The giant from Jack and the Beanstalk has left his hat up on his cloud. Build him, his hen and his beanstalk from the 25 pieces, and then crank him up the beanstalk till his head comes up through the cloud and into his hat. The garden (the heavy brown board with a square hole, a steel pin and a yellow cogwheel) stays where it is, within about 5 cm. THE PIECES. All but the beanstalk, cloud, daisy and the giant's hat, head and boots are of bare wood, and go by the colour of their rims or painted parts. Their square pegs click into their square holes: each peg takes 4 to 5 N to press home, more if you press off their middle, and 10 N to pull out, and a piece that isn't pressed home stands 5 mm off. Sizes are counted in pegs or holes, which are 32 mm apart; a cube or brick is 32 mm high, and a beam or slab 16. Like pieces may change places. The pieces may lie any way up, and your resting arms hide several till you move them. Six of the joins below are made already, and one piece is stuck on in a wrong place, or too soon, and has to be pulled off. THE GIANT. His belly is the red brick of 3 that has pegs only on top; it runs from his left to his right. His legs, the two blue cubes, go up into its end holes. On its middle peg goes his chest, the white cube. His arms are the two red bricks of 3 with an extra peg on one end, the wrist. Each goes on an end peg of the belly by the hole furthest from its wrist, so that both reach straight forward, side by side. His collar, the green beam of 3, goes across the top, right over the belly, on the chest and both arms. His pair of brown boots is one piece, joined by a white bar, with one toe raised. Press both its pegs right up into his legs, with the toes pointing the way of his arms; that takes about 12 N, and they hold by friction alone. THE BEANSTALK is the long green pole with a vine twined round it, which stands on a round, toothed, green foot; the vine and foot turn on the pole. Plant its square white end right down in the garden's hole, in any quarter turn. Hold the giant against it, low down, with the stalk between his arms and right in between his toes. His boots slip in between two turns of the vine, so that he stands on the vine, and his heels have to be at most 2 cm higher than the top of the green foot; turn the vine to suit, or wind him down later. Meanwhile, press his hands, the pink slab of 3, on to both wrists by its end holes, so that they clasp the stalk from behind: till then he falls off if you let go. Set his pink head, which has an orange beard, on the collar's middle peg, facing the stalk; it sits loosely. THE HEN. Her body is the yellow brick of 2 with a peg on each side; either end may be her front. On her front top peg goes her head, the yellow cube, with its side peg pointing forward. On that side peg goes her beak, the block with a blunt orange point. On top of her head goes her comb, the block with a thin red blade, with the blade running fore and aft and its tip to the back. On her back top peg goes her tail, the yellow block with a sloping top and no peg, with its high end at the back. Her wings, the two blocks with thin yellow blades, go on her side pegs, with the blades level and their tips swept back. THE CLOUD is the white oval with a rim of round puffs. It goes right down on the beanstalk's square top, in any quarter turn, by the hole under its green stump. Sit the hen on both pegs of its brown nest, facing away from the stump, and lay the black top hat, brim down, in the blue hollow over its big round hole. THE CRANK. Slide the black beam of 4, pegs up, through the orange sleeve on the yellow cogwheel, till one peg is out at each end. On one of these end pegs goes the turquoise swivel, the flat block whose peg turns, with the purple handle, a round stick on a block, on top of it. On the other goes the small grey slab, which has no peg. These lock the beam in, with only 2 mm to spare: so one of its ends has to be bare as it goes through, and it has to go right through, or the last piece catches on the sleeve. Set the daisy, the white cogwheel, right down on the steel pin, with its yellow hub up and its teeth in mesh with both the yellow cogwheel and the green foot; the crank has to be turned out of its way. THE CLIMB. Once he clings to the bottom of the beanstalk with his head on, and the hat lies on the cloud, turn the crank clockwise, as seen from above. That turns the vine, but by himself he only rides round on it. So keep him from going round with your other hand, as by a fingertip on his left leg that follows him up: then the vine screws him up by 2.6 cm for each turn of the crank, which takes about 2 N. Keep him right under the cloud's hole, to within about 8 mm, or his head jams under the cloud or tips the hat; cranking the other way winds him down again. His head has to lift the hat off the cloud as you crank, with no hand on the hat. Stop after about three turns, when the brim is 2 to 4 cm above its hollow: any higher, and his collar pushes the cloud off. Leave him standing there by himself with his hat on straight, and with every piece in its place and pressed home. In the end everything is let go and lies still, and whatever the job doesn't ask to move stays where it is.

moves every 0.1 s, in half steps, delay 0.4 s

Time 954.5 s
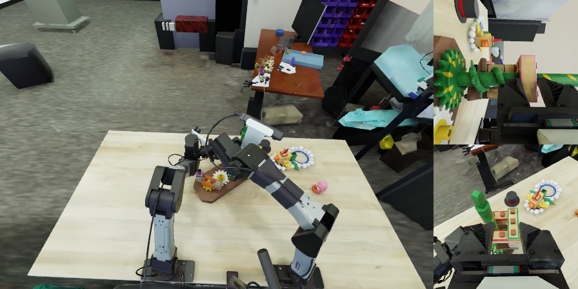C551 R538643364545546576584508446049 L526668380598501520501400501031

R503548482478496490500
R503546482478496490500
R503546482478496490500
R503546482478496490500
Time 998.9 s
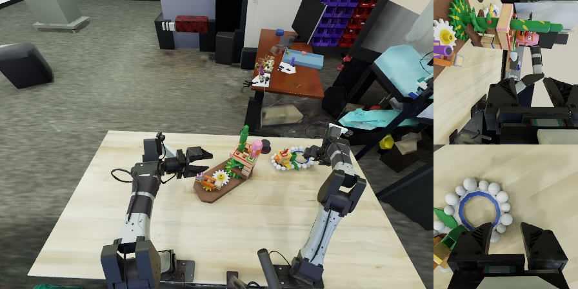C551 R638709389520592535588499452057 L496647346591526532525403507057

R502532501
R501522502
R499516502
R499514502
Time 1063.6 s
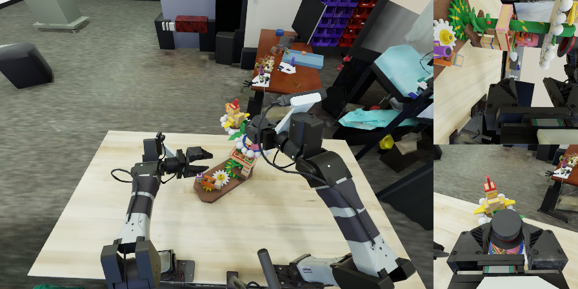C551 R538614365470534589595501532058 L496647346591526532525403507057

R500602479466494480490
R500602479466494480490
R500602479466494480490
R498602479466494480490
R498602479466494480490
R498600479466494480490
R498600479466494480490
R498598479466494480490
R498598479466496480490
R500598479466496480490
R500598479466496480490
R500598479466496480490
R500598479466496480490
R500598479466494480490
R499598481466494480490
R499598481466494480490
R500598479466494480490
R499600481466494480490
R499600481466494480490
R499606481464494480490
R497610481464494480490
R497614481462494479490
R497618482462494479490
R497620482462494479490
R497622482460494479490
R497620482460494479490
R497620482460494479490
R497620482460494479490
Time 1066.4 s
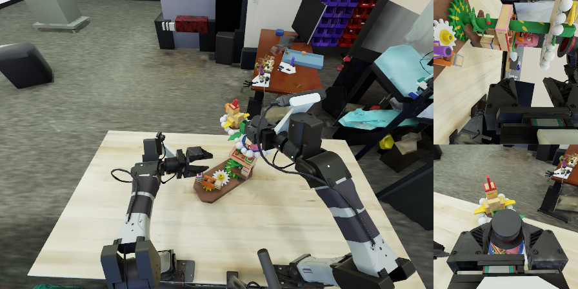C551 R538614365470534589595500532058 L496647346591526532525403507057

R497620482460494479490
R497620482460494479490
R497620482460494479490
R497620482460494479490
R497620482460494479490
R497620482460494479490
R497620482460494479490
R497622482460494479490
R497622482462494479490
R496624484462494479490
R496624486464494480490
R496628486464494480490
R496630486462494479490
R496634486462494479490
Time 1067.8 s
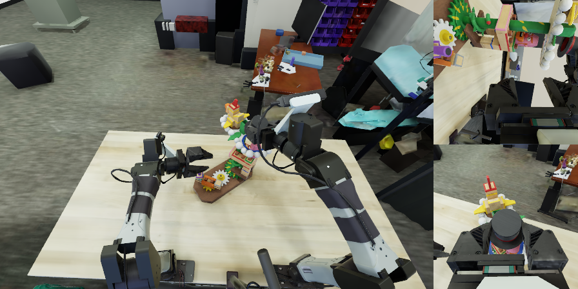C551 R538614365470533589595500532058 L496647346591526532525403507057

R496638486460494479490
R496640486460494479490
R496644486459494476490
R496644486457494475490
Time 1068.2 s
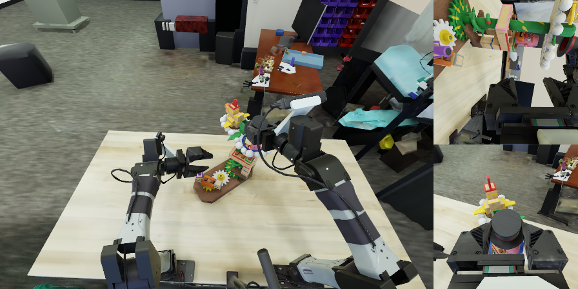C551 R538614365470531590595501532058 L496647346591526532525403507057

R496646484457496475490
R498646485455496475490
R499646483455496475490
R499646483455496475490
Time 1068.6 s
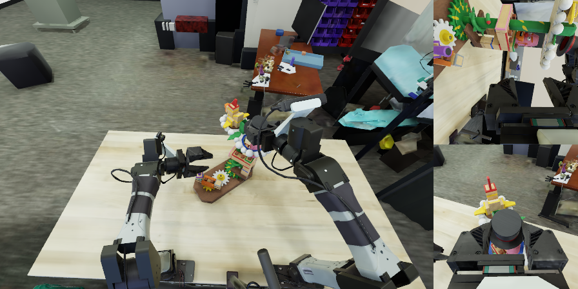C551 R538615366469528591595501532058 L496647346591526532525403507057

R499646483453496474490
R499646483453496474490
R499646483453494474490
R499646483453496474490
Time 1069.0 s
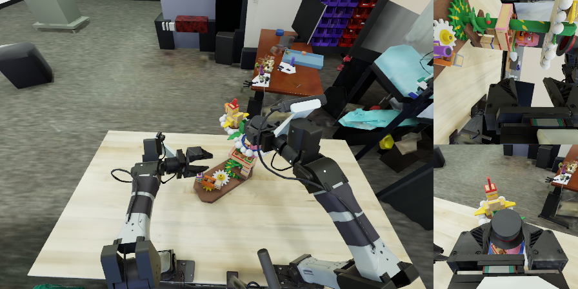C551 R538615366469527591595501532058 L496647346591526532525403507057

R499646483453494474490
R499646483453496474490
R499646483453494474490
R499646483453494474490
R499646483453494474490
R499646483453496474490
R500500500500500500490
hold
R500504500
R500508500
R500506500
R500502500500500500490
R500500500
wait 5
R499498498495500496490
R499496496489498495490
R504520478467498483490
R510546465451498474490
R501520475460496479490
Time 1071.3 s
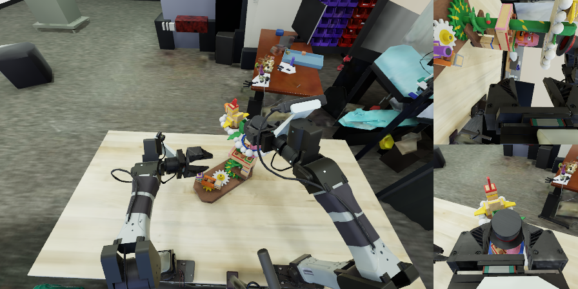C551 R538615366469527591595501532058 L496647346591526532525403507057

R495494488475496485490
R495476496490496491490
R500446500508498500490
R508436492519500505490
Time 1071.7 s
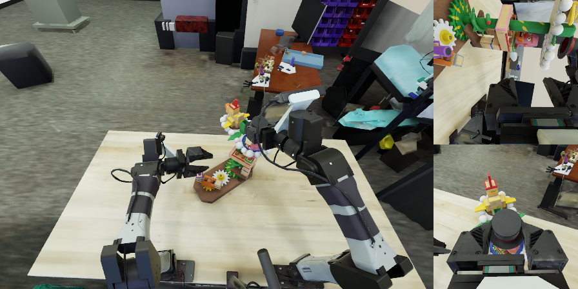C551 R538615364471541587595500532058 L496647346591526532525403507057

R513432491525500507490
R514438496526500509490
R510438501530502511490
R504442507530502511490
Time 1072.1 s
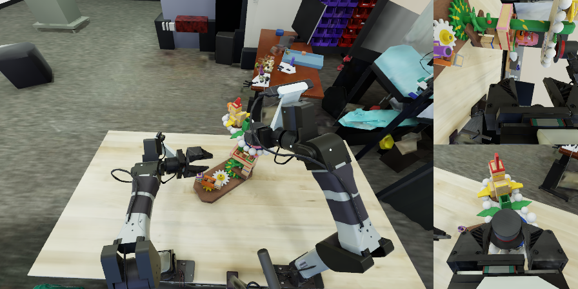C551 R538619362473556578594498534058 L496647346591526532525403507057

R501446517530502511490
R503450519526502509490
R503460519523502506490
R501458519521502506490
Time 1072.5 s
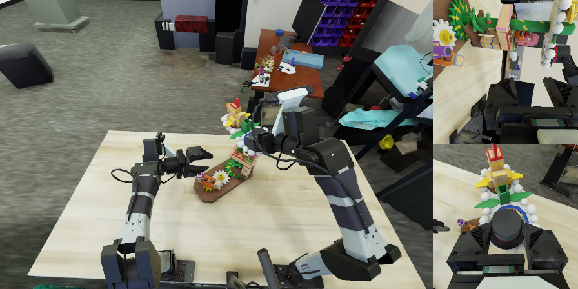C551 R539623358473559576594498535058 L496647346591526532525403507057

R503458519519502505490
R503456519519502505490
R503456519517502505490
R503456519518502503490
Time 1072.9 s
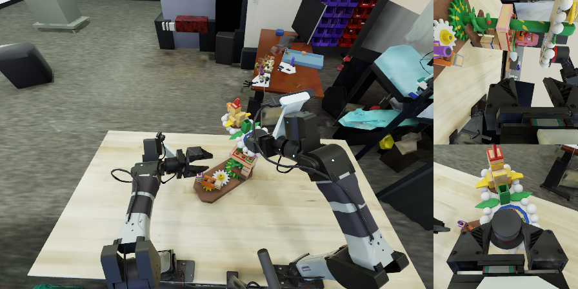C551 R539624357471556578593498535058 L496647346591526532525403507057

R503456519518502503490
R503456519518502503490
R503456519518502503490
R503456519518502503490
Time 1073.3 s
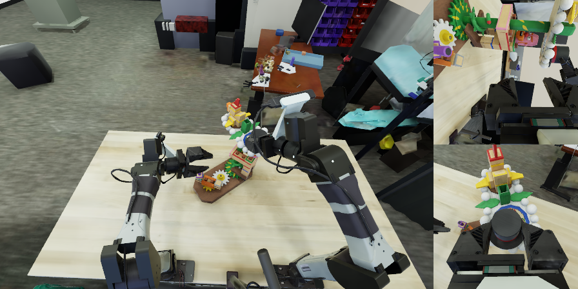C551 R539624358471555578593498536058 L496647346591526532525403507057

R503456519518502503490
R503458518517502505490
R501458517517502505490
R502464515515502506490
R501466511513502506490
R501468511511502505490
R500470508511502505490
R500470508511502505490
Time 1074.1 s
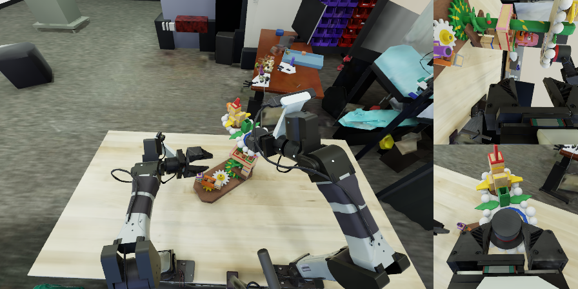C551 R539623358471553579593497536058 L496647346591526532525403507057

R500470508511502505490
R500470508511502505490
R500470508511502505490
R500470508511502505490
R500474506509502505490
R501480502507502504490
R502484501
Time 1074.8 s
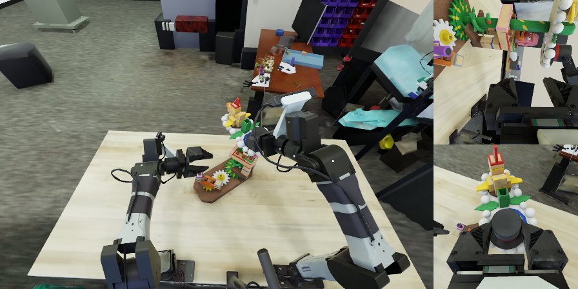C551 R539622359471552580593497536058 L496647346591526532525403507057

R502486499
R502488499
R503490497
R503490497
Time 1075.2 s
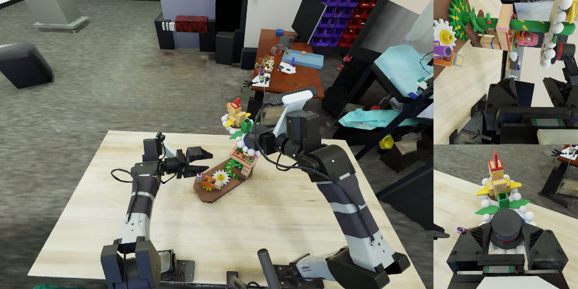C551 R539620360471550582593497535058 L496647346591526532525403507057

R503492497
R503492497
R502494501
R503496503502504501490
R504494514504506501490
R504494522506508502490
R500500523506506502490
R495510524
R495524517
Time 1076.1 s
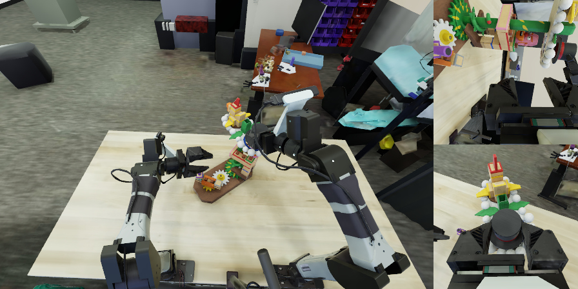C551 R539619361471549582594497535058 L496647346591526532525403507057

R497530512
R498528506496502501490
R500516500
R501508498
